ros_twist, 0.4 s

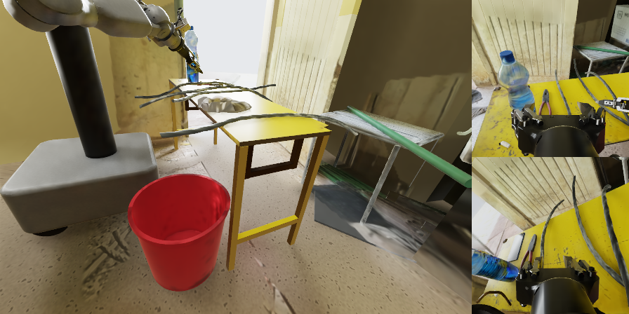R 489 18 110, 69 46 -56, 8 -82 -57, 43. L 422 200 233, 81 -13 -57, -16 -99 0, 88. Camera 176 -1029 199, 42 78 -47, 90 -43 7

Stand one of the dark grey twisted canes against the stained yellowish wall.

right_twist: {linear: {x: 0.036, y: 0.107, z: -0.059}, angular: {x: 0.06, y: 0.15, z: 0.05}}
right_gripper: {position: 0.042}
left_twist: {linear: {x: 0.000, y: 0.000, z: 0.000}, angular: {x: 0.00, y: 0.00, z: 0.00}}
left_gripper: {position: 0.088}
